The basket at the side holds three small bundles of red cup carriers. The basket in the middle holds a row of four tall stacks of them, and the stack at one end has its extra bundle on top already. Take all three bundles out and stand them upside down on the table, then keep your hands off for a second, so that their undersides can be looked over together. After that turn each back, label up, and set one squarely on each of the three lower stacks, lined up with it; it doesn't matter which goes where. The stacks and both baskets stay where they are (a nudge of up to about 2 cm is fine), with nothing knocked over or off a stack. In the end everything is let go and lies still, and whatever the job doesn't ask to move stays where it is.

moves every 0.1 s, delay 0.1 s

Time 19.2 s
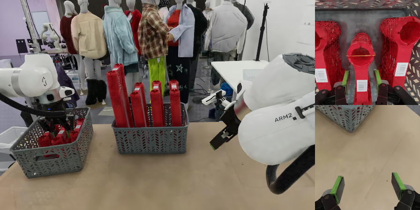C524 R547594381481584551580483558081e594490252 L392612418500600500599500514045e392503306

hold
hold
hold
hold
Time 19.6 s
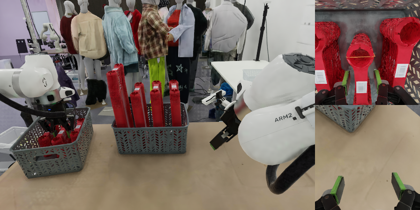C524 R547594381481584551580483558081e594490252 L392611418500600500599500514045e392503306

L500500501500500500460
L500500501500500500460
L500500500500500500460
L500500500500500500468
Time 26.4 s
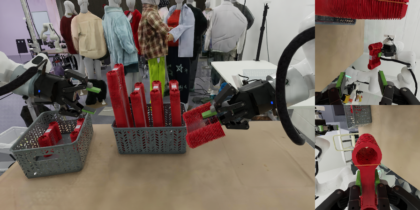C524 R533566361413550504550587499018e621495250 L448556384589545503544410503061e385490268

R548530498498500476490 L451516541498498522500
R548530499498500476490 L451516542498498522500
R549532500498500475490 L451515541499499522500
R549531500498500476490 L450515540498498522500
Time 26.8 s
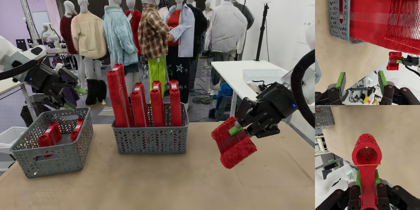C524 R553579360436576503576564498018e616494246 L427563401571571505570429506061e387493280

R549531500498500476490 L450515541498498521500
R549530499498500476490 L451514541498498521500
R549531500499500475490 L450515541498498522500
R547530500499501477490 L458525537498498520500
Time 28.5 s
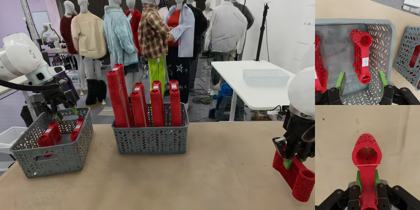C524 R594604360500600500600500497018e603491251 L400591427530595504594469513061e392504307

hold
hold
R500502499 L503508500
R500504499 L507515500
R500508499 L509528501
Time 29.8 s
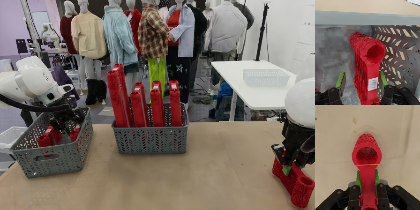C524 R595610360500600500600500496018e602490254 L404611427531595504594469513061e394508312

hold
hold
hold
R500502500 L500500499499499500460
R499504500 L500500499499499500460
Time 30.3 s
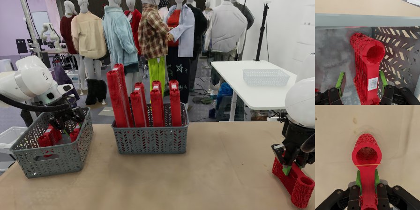C524 R595610360500600500600500496018e602490254 L404611427531595504594469513058e394508312

R499506499 L500499500500500500460
R499506499 L500499501500500500460
R500505500 L500500500500500500461
R500505500 L500500500500500500469
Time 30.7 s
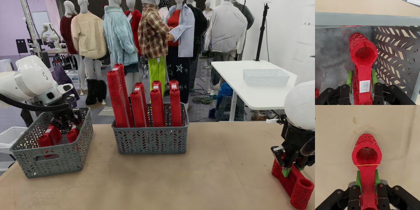C524 R595612360500600500600500496018e602490255 L404611427531595504594469513023e393508312

R500500500 L500500500500500500478
L500500500500500500481
L500500500500500500481
L500500500500500500481
R500500500500500500530 L499492500
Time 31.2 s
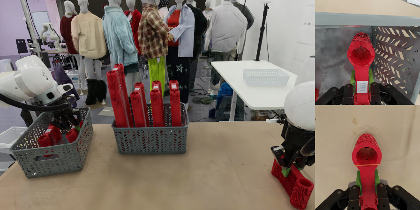C524 R595612360500600500600500496018e602490255 L404611427531595504594469513020e393507311

R500500500500500500530 L498484500
R500493500500500500529 L495466499
R500487500500500500520 L494456499
R499473499500500500512 L492444498
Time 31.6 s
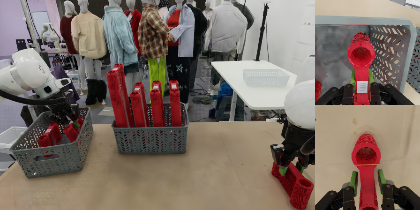C524 R595609360500600500600500496044e603491253 L402599427531595505594469513020e392505309

R499465498 L492439499
R488457498500500507500 L492434497
R478455499501500513500 L493434496499500499490
R464462499501500520500 L505447477500501493490
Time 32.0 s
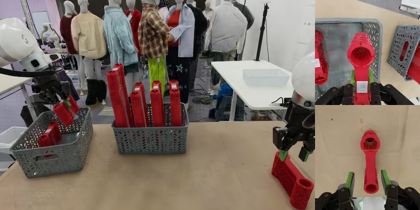C524 R589593360490599501599510496047e606492246 L399572426532595504594468513020e390501301

R459471498501500523500 L516459461500502487490
R456477499501500525500 L527479445501502481490
R458475500501500524500 L530490442501502480490
R457473499501499524500 L535497442502502479490
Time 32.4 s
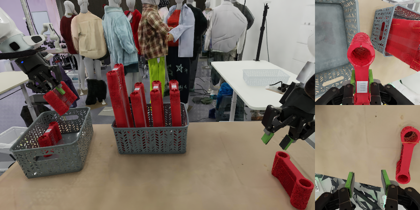C524 R572581360456590502590544496047e611494242 L409560406553585503584447510020e387494286

R458474499501499524500 L538494445502502479490
R458475499501500524500 L543491450502502478490
R458475499502500524500 L546491454502502478490
R457475499502500525500 L552491460502502479490
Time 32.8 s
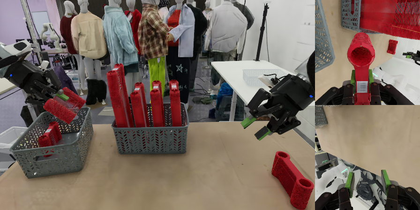C524 R553569359428569502569573498047e617495243 L427557385577564502564423506020e384490267

R458475500501501525500 L554489463501502479490
R458475500501501524500 L558489468501502479490
R458475500502501524500 L559489472502501479490
R458475499502500524500 L560488475502501479490
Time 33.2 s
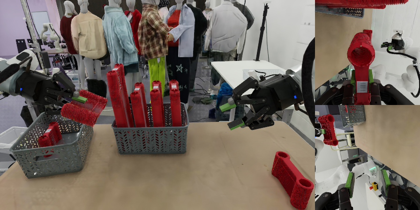C524 R535558359408538503538592498047e622496246 L451553370593538500538407503020e383490258

R459476500502500524500 L561487477501501479490
R459478501501500522500 L560488479501502480490
R459481502501501520500 L560488479501502481490
R463488502501501513500 L553491484501501485490
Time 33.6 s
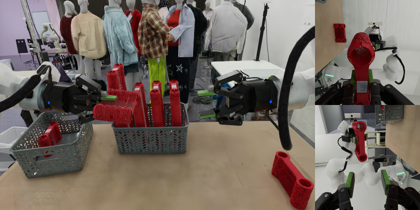C524 R518548358400506503506600500047e624496254 L477547360599510496510400500020e383490258

R467493502500500507500 L545493489501500489490
R473498502 L531496496500499495490
R474500502 L522498500
R476502502 L509498503
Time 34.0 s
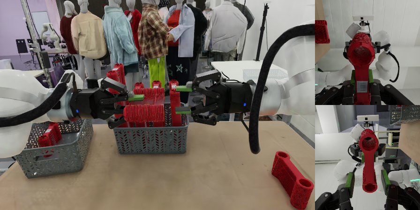C524 R506546358400500503500600500047e619494261 L491546357600501496501400500020e386490261

R475501502 L503498502
R479501502
R482501501
R492501501
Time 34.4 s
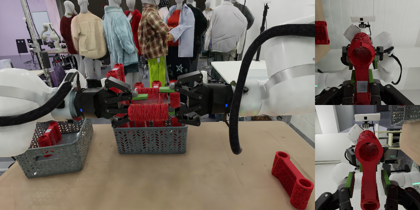C524 R497546359400500503500600500047e614493264 L492546358600501497501400500020e386490262

R498501500
hold
hold
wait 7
R498501500500500500460
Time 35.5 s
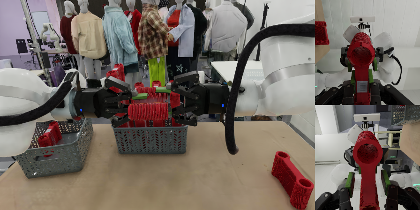C524 R496546359400500503500600500047e613492264 L492546358600500497500400500020e386490262

R495502500500500500460
R495502501500500500460
R497502502500501500464
R499500502500501500474
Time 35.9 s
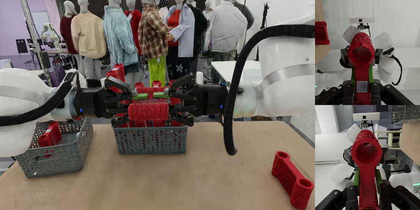C524 R495546359400500503500600499020e613492264 L492546358600501497501400500020e386490262

R499501501500501500480 L501499499
R499501501500500500480
R499501501500500500481
R499501501
R499501501
R499501501
R499501501
R500501501 L501499499500501499540
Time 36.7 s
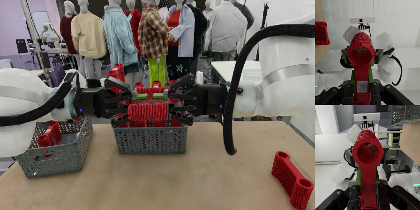C524 R495546359400500503500600499018e613492264 L492546358600500497500400500020e386490262

L500499499500501499540
R505502501 L492499500500500500540
R510501501 L482502504500499501532
R521501499500500498490 L465504506500500503524
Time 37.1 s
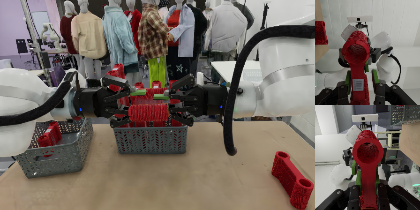C524 R497547360400501504501600499018e614493263 L490545358600500497499400500045e385490261

R529502496500499497490 L454507508500500506516
R533511496500499490490 L448511521499499516507
R532519496499499484490 L450515529499499525500
R531524497499500479490 L453516537499499530500
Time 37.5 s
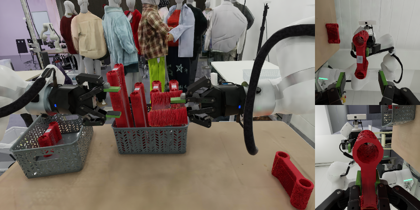C524 R509553360401515504515599499018e618494258 L470549365598520498520402500061e383490259

R533524497499500479490 L453518536498498529500
R535526497498500478490 L452520536498498529500
R535526497498499478490 L451518536498498529500
R535526497498499478490 L452517537498498529500
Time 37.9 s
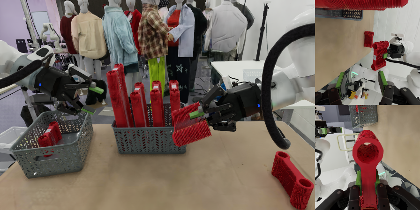C524 R523565360411545504545589498018e618494252 L450555380582558500558419504061e385490264

R535526498498500479490 L452518537498498529500
R535526498499500479490 L451518536498498529500
R535527498499500478490 L450516536498498529500
R536527498498500478490 L450515536498498529500
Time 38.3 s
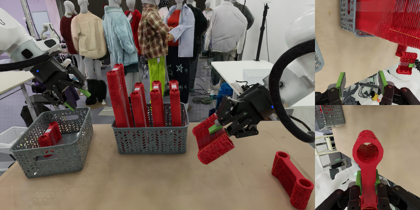C524 R538576359429571503571571498018e615493249 L430562395551586500586449507061e388492276

R536526499498500478490 L449515537498498529500
R536526499498500478490 L449515537498498529500
R535526499499500477490 L449515536499498529500
R535526499499500478490 L450514536499498529500
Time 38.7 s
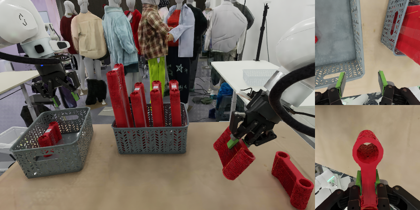C524 R552588359455589502589545497018e609492248 L410568409512599499599488510061e392496291

R536526500499501478490 L450514536498498529500
R535525500499501479490 L449524534498498526500
R533523500499501480490 L449534531499498524500
R525517500500501485490 L462542516500498514500
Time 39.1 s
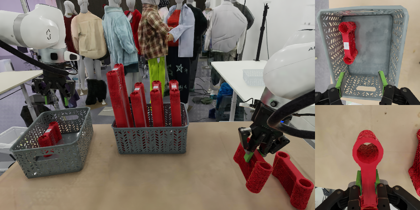C524 R566599359484599500599516496018e603491251 L390578422475597496596526513061e396503304

R520512501500500489490 L476543505500499506500
R515509500500500491490 L485533498
R516509500500501490490 L486524499
R510505500500500494490 L493510501
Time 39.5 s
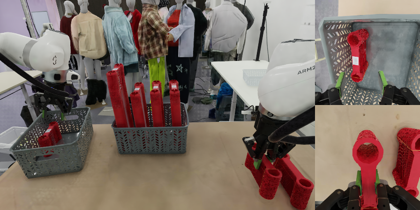C524 R573604360499600500600501496018e601490253 L384592423471595495595530513061e397505308

R504501500 L495503500
R502498500 L496500500
R501498500 L495501500
L495501500
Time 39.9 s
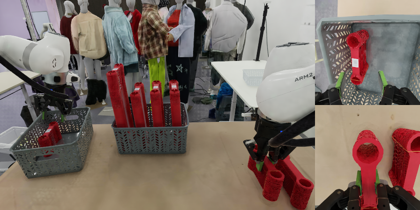C524 R574605360500600500600500497018e600490254 L383593423471595496595530513061e396506309

L495501500
L497501500
hold
hold
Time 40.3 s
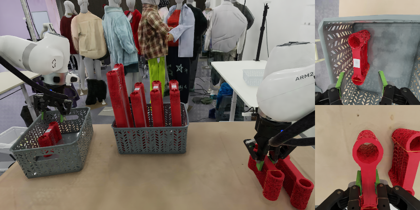C524 R574604360500600500600500496018e600490253 L382593423470595495594531513061e396506309

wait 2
R500502500 L496507499
R500505500 L492513499
R500508500 L489524499
R500510501 L490529499
R501511501 L495529499
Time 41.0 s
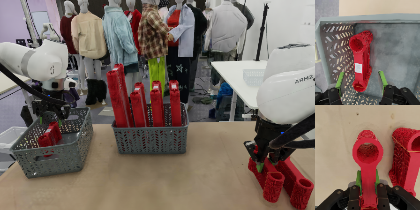C524 R574607359500600500600500497018e600490254 L378601422470595495594531513061e396506310

R501511501 L499524500
R500509501 L501518500
R499507501 L501516500
R499504501 L500509500
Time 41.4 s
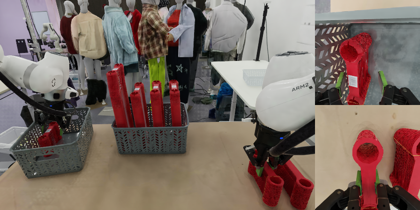C524 R574610359500600500600500497018e599490256 L378610422470595495594531513061e396508312

R499502501 L500503501
hold
hold
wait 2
R500502501 L500499500501499500460
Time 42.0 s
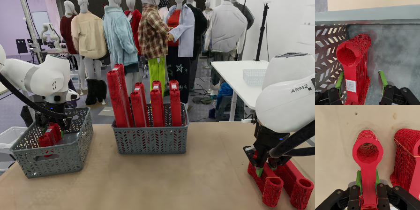C524 R574610359500600500600500497018e599490256 L378611423470595495594531513061e396508312

R500504501 L500499500501499500460
R500505500 L500499499500500500460
R500505500 L500500499500500500460
R500505500 L500500500500500500460
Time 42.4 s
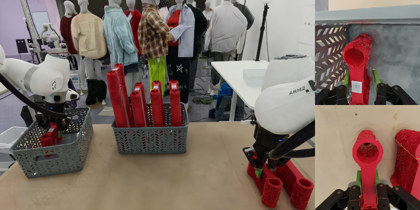C524 R574612359500600500600500497018e598490257 L378611422470595496594531514032e396508312

R500505500 L501500500500500500469
R500506499 L500500500500500500478
R500500500 L500500500500500500480
L500500500500500500481
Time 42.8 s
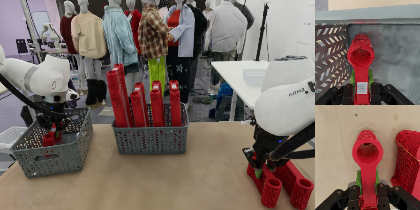C524 R574612360500600501600500497018e598490257 L378611422470595496594531514020e396508312

L500500500500500500481
hold
R500500500500500500530 L501492500
R500500500500500500530 L502484500
R500494500500500500529 L504466500
R500489499500500500520 L505456500
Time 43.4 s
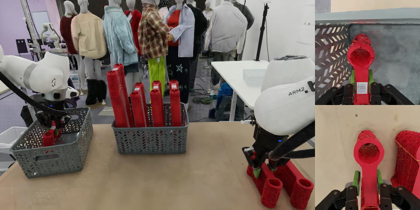C524 R574612360500600500600500497036e599490256 L379605423470595496594531514020e396507310

R500476499500500500512 L507444501
R500469498 L508438501
R493460499500500505500 L510434500
R487456499501500510500 L511434498499500498490
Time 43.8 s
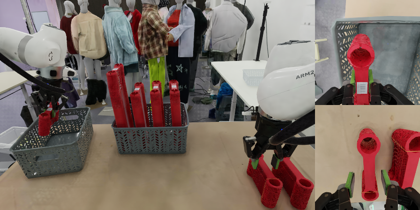C524 R573600360498600501600502496047e601491251 L382579423469595496594531514020e396503305

R478461498501500517500 L524448484500501489490
R473469498501500521500 L536460472500502480490
R470477499501500523500 L542478460501502475490
R470477500501500523500 L543490458501502474490
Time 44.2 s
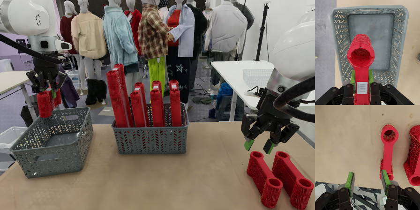C524 R562585360469595502595531496047e607492245 L396560413493600498599507513020e393498296

R470476499501500523500 L546498458501502472490
R471476499501499523500 L545496458501502472490
R471476499502499522500 L544492459502502473490
R470476499501500522500 L547493460502502473490
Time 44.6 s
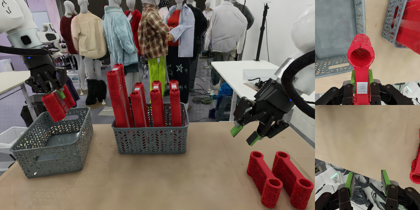C524 R550575359439580502580561498047e613494244 L415558396532595499594468510020e388492278

R470476499501501522500 L549494462502502472490
R471477500502500523500 L549493464502502472490
R472476499502500523500 L549491466502502473490
R472477499501500523500 L551491467502502473490
